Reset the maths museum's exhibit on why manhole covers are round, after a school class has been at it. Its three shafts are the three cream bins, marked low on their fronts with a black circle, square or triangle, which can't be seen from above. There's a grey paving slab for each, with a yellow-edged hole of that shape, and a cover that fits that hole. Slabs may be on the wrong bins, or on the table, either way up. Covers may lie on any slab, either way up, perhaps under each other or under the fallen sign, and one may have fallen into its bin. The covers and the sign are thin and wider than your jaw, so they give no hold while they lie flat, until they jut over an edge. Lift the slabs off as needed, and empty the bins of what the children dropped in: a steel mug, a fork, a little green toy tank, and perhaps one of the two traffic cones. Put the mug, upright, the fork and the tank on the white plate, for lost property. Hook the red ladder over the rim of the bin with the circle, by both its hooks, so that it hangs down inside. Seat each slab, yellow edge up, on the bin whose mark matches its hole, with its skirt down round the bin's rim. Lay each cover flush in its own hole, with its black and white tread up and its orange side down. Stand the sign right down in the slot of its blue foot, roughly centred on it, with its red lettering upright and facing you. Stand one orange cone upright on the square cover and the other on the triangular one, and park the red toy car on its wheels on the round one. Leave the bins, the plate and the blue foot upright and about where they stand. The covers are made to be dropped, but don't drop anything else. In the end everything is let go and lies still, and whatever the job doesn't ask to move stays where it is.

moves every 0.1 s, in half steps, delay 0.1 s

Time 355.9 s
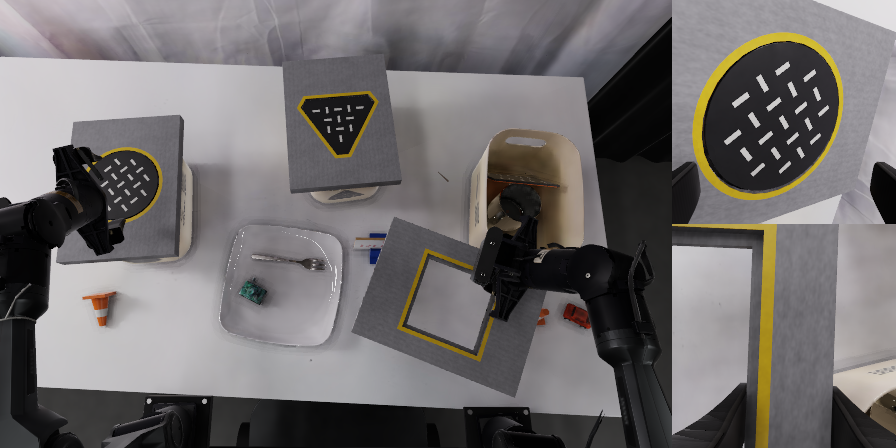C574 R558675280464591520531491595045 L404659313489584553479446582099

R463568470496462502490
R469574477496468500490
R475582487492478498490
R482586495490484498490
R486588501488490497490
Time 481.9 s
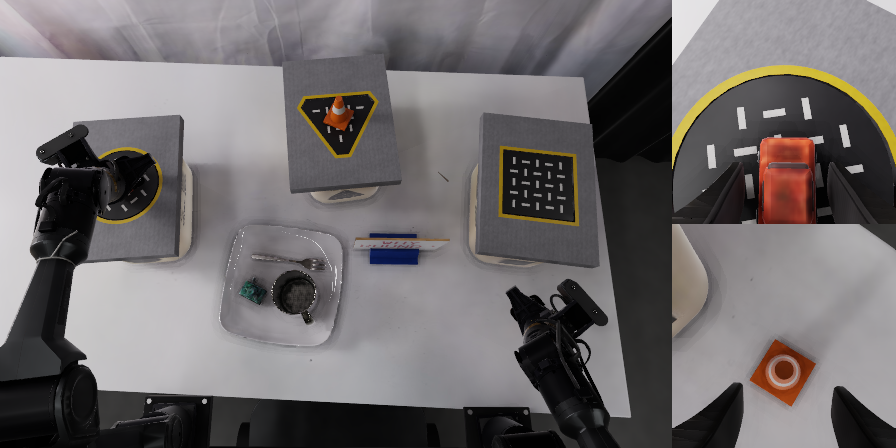C574 R591696264543585529555501416053 L401672323473587541583500556048

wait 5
R504514506
R509526512500498500500
R509524512
R510528508
R510528506
R508526502
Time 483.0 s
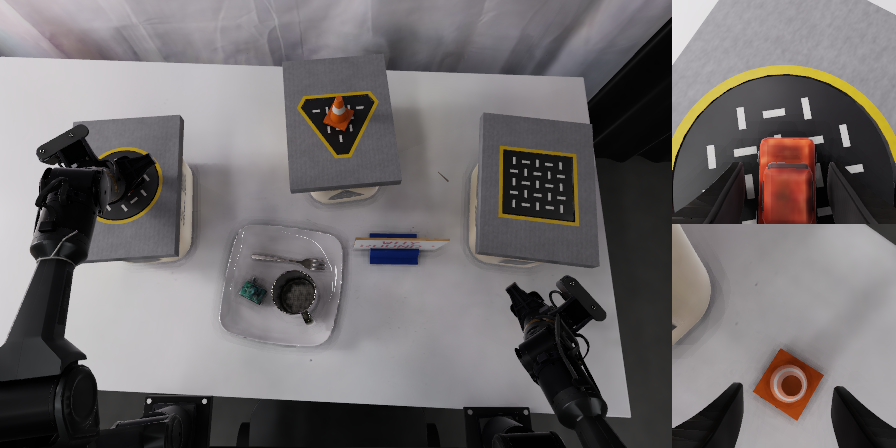C574 R593700266543585531556501417053 L401672323473587541583500556048

R508522502
R508520502
R508522502
R508522502
R508524500
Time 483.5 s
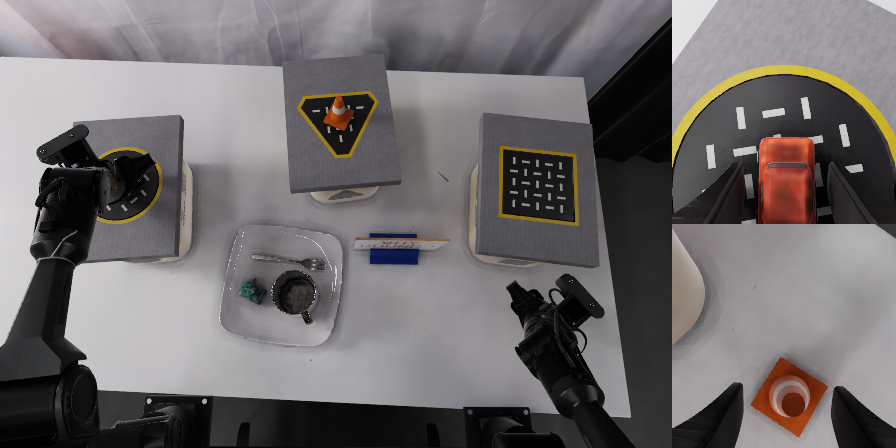C574 R594703267543585531556502417053 L401673323473587541583500556048

R508522500
R504516498
R502510496
R502508494
R502508494
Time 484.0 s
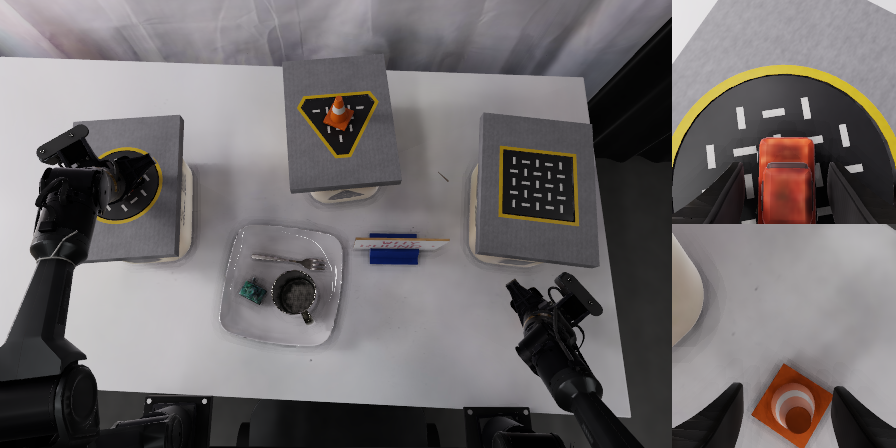C574 R595705268543585532557502418053 L401673323473587541583500556048

R500508494
R500506496
R500504496
hold
hold
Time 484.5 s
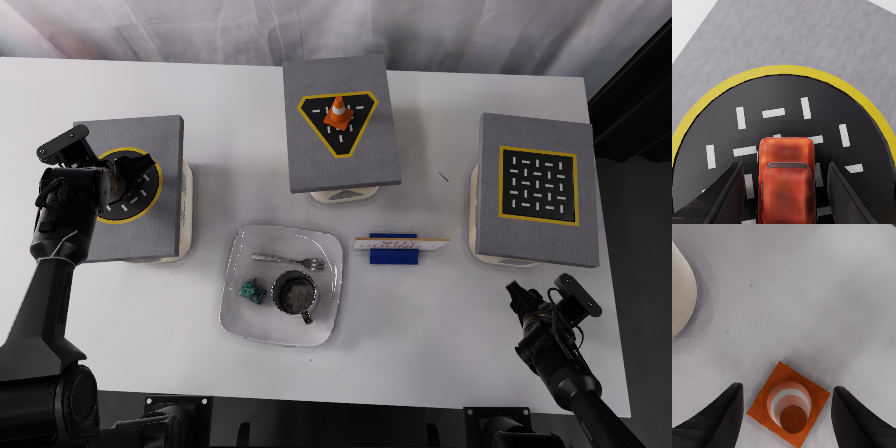C574 R595706267543585530556501417053 L401673323473587541583500556048

hold
hold
R500500500500500500460
R500500500500500500460
R500500500500500500461
R500500500500500500478
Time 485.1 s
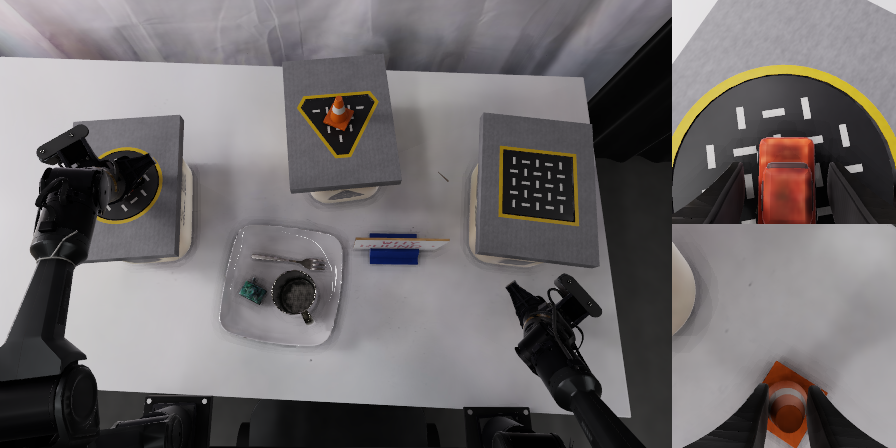C574 R595706267543585530556501417023 L401673323473587541583500556048

R500500500500500500478
R500500500500500500478
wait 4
R500488500 L508480490
R500478500 L513460479
R500464500 L520442461
R502454502 L525430447
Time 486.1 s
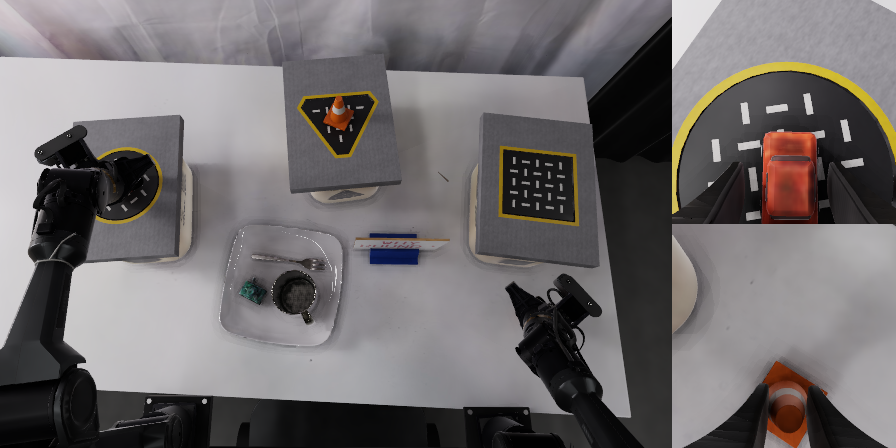C574 R594705267542586530557501418023 L401670321473588540583500556048

R504462504 L520444459
R502454504 L517464445498500500500
R500442504502500498490 L517480429
R498430506 L520484413
R498448504 L515488435
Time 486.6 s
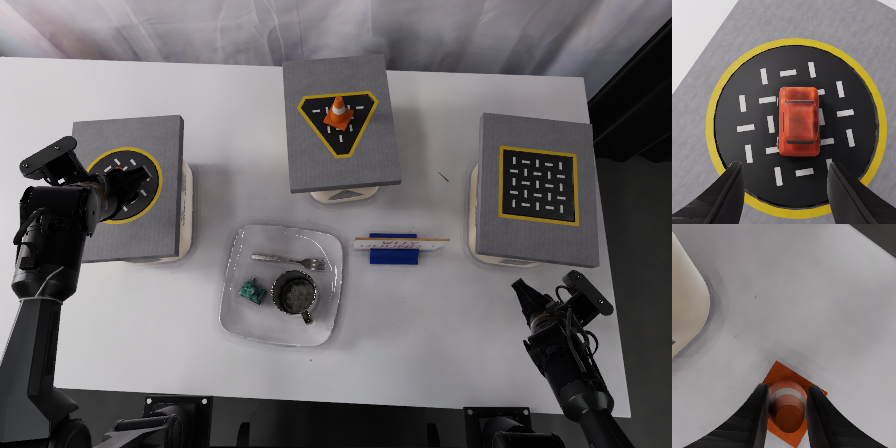C574 R595696268543585530557501418023 L405662309473587540583500556048

R496440504500494500490 L513490435
R492424506502490500490 L513492427498498500500
R488406511502488498490 L516494413
R490424506502492500490 L511494431
R490426508500490500490 L509496432
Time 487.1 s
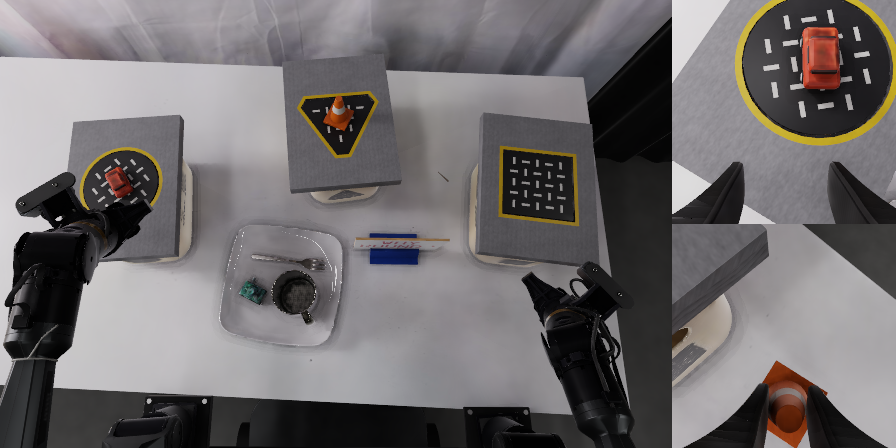C574 R594683269543584533561500420023 L408660296474588540583499556048

R486420511500488500490 L509496428
R485408517500486500490 L510496417
R486426511502488502490 L505496436
R487432523500486502490 L503496446
R484432537500482502490 L504498450
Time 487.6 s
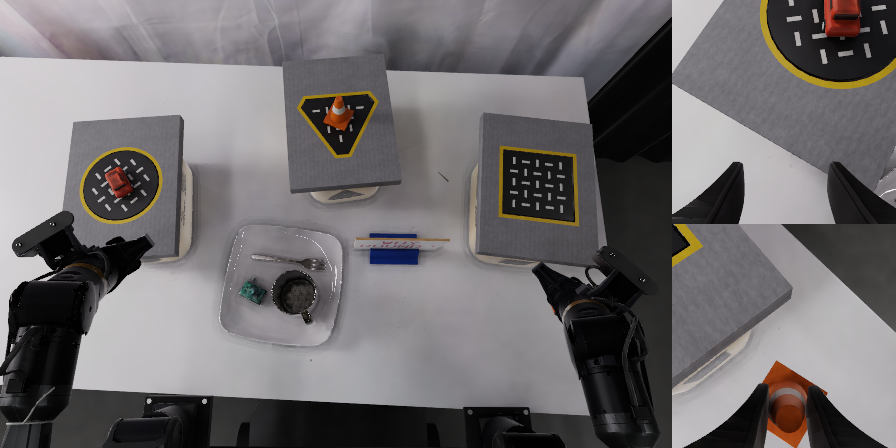C574 R593669271540585535566499425023 L410659284474588540583499556048

R484424549500478502490 L503498446
R485440563498478502490 L500498460
R487456573498478502490 L497498476
R488466581498478504490 L497500488
R491476561498482504490 L498500490
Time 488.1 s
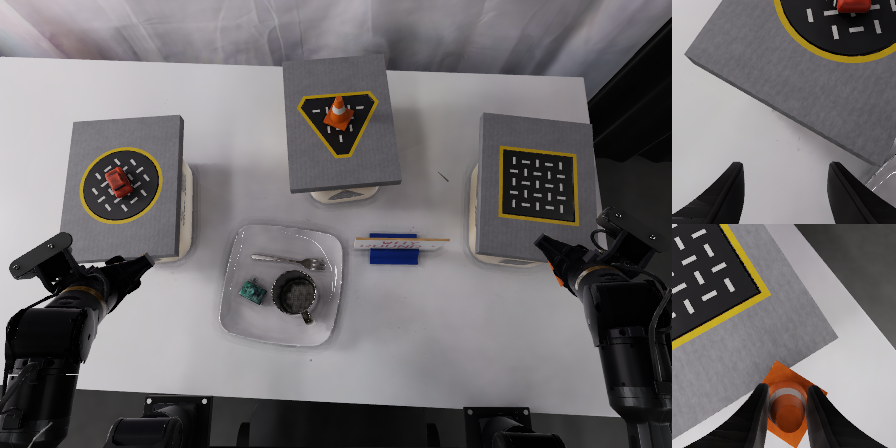C574 R591659285534585540577499436023 L411659278474588540583499556048

R491480565500482502490 L498500492
R491484572500482502490 L496498492
R490484587502480502490 L496498494
R491484568502484504490 L498500496
R491488570504484504490
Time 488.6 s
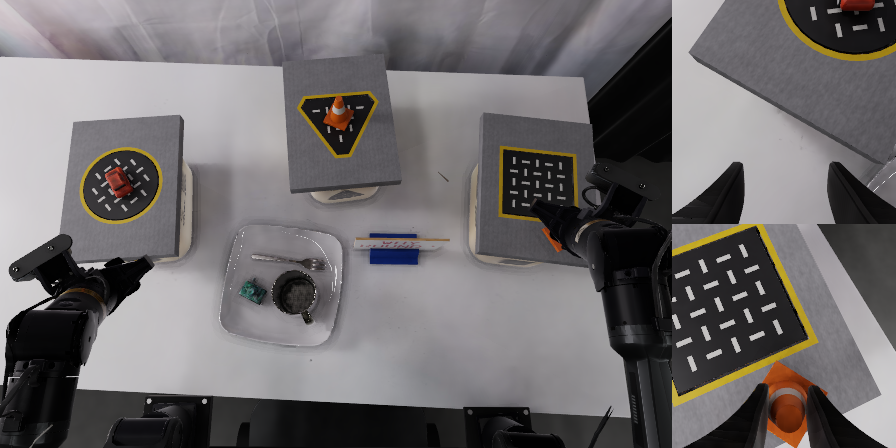C574 R589658298529587541584498445023 L411659277473588540583500556048

R492490580506482502490
R492490592508480502490
R494488574508482502490
R493496564508484502490
R493500556508486502490
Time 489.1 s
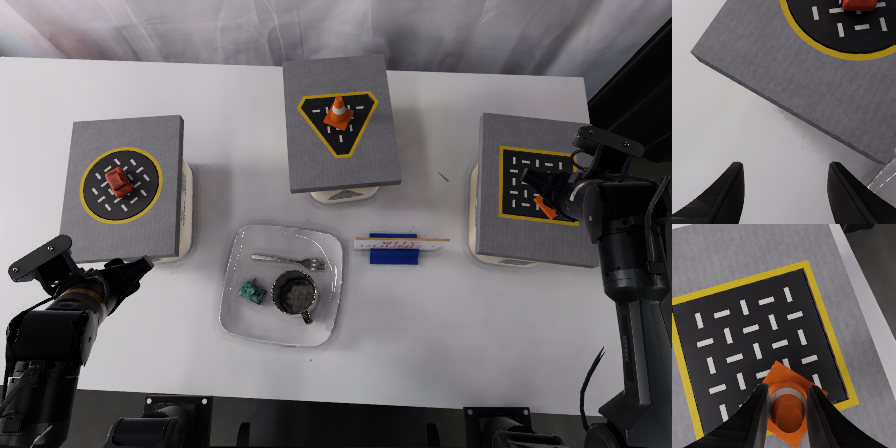C574 R589660312524587543589499454023 L411659277472588540583500556048

R495502556510488502490
R494500550510490502490
R496494538510492502490
R495496526508494502490
R497496518508496502490
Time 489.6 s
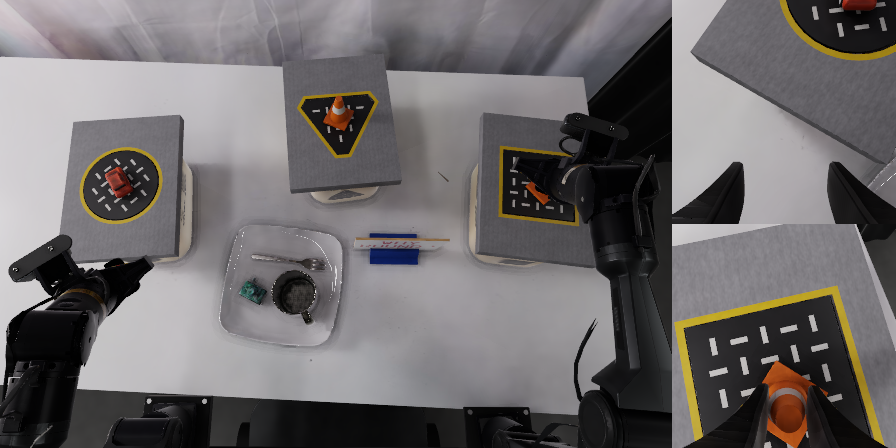C574 R588664319521587545591499459023 L411659277473588540583500556048

R497498514508498502490
R496502510506498502490
R496508508
R496510508
R496504508
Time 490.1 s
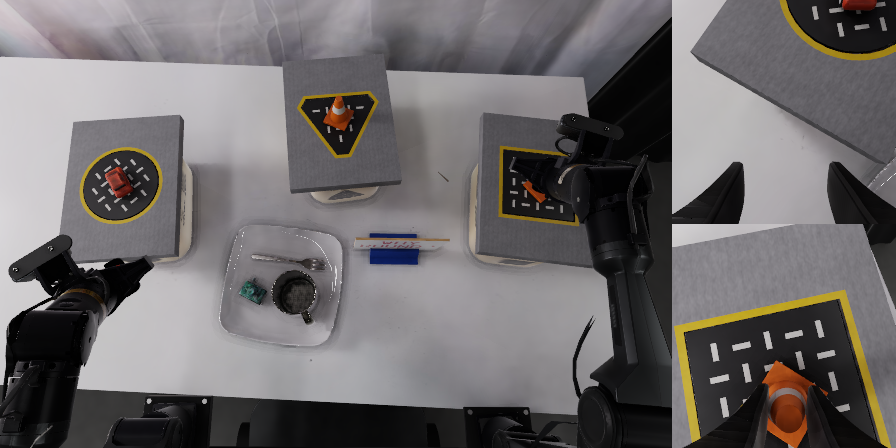C574 R588666320521586546592499460023 L411659277473588540583500556048

R498498508506500502490
R498498504
R498498502
hold
hold
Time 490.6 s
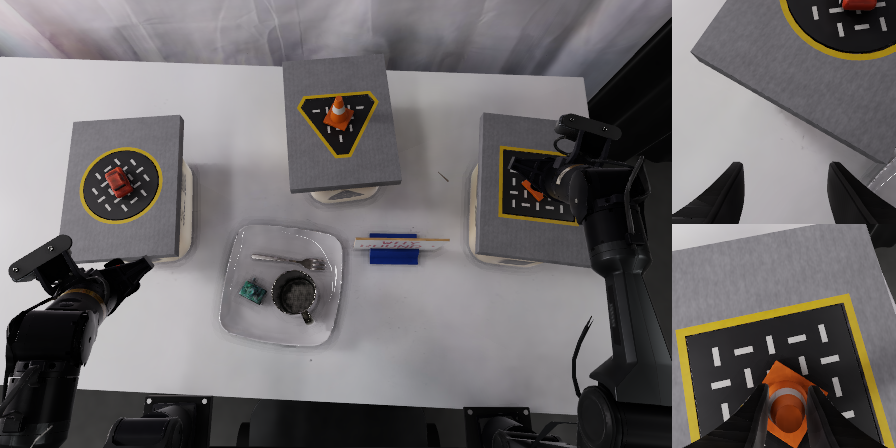C574 R588666321520585548592500461023 L411659277473588540583500556048

hold
hold
hold
R498498500500500502528
R498498500500500500528
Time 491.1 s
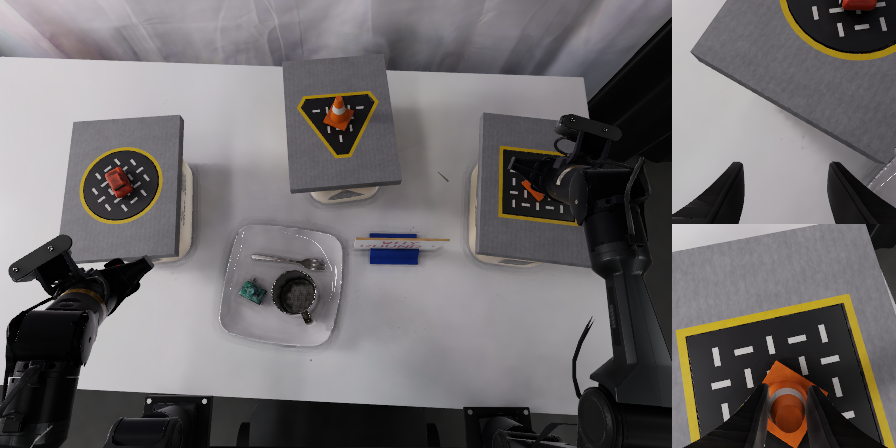C574 R588666320520585548592501460027 L411659277473588540583500556048

R498498500500500500523
hold
hold
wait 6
R496478490
R491458478
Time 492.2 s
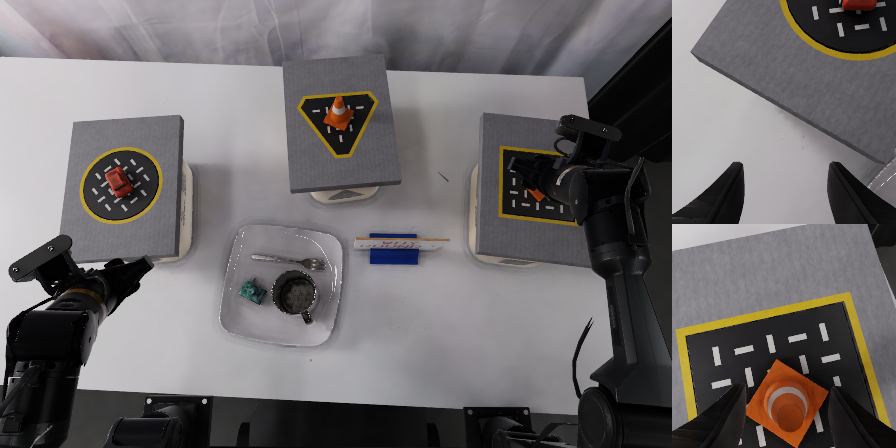C574 R588666320520586548592501460050 L411659277473588540583500556048

R488442459
R483432445
R483448429
R484470417498500500500
R486490409
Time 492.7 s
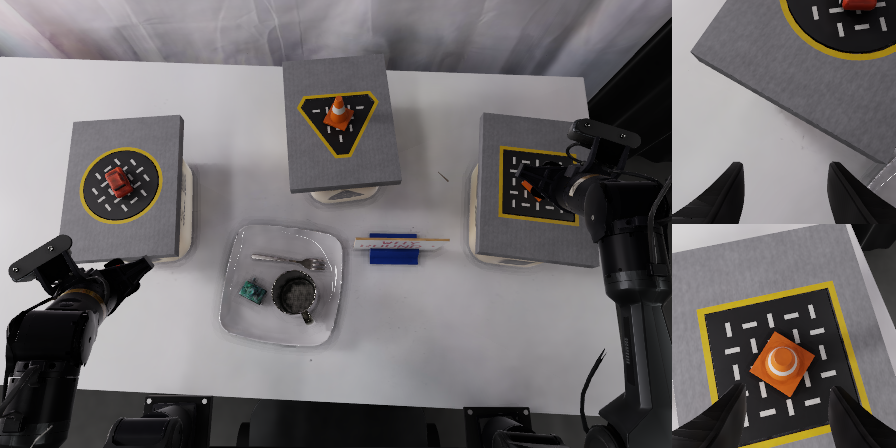C574 R585655310520585550592502460050 L411659277473588540583500556048

R487502404494500500500
R489504404
R490506406
R493506434
R495506438
